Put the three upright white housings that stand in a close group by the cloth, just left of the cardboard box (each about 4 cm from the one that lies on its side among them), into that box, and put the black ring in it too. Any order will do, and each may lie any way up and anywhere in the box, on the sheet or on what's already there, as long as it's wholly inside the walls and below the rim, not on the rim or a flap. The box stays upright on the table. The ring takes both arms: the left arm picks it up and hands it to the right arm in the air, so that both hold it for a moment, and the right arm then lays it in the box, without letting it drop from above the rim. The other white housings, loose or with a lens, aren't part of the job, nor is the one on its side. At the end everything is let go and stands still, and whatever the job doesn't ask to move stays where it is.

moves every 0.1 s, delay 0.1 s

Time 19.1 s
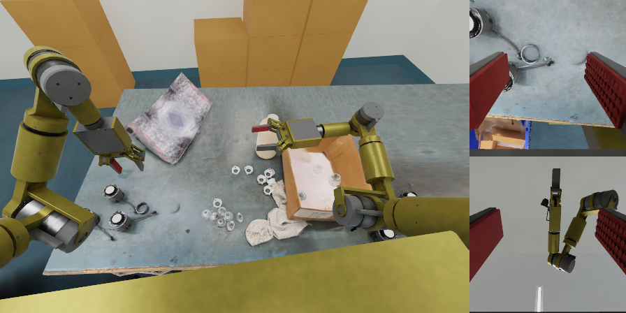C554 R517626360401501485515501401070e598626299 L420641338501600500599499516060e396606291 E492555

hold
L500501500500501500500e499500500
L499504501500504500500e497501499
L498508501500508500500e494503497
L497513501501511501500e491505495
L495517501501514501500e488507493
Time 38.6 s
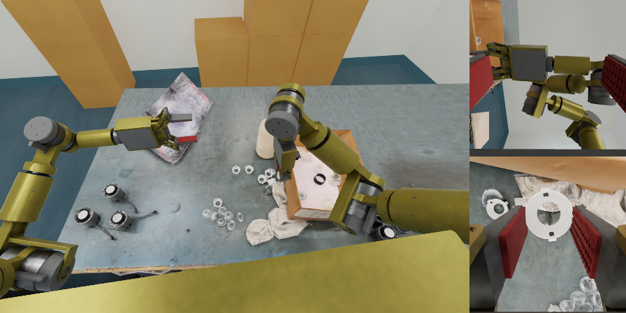C554 R548658346514599502515500401034e587615312 L477608354599499515499400501081e381624267 E492555

R541470497501505500500
R540470496500505500500
R534475497500505500500e521491510
R526480498500503501500e522490511
R516489500
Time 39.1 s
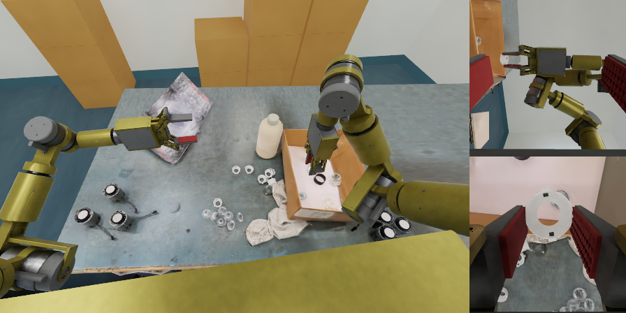C554 R568643344514599501507500400034e596613316 L477608354599499515499400501081e381624267 E492555

R503497501
hold
hold
R500510500500501500500e504506495
R503537500499502502500e517519483
R510566499498503502500e531531468
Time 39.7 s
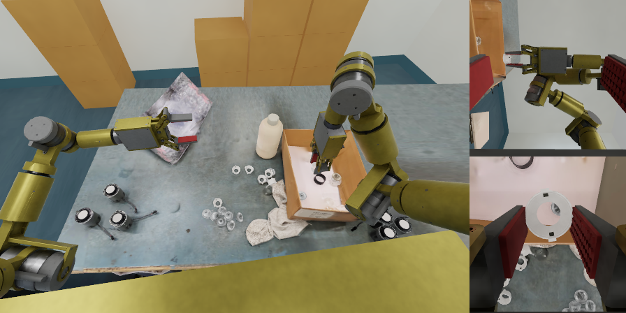C554 R571646344512599501505501400034e601614314 L477608354599499515499400501081e381624267 E492555

R522584496498502500500e539535457
R531585493499500498500e540531453
R533572491500498497500e535522458
R525545492501498497500e523512472
R512516495e509504489
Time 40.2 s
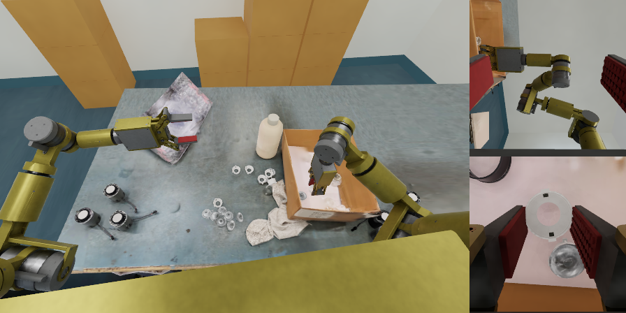C554 R583685343513599501505500400034e619628295 L477608354599499515499400501081e381624267 E492555

R503503498
hold
hold
hold
R500499500500500500516
R500499500500500500516
